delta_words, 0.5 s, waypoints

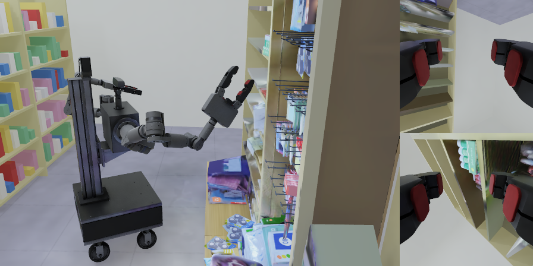R 231 359 1893, 54 -75 38, 74 64 21, 106. L -500 651 2764, 85 31 41, -43 -1 90, 106. Base. Camera 1394, 0 34 94, 100 0 0

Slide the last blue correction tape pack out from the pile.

R left 21 down 185 away 37 tipaway 7 ccw 13 tipleft 11 open 1 L right 0 tipaway 0 B500500501
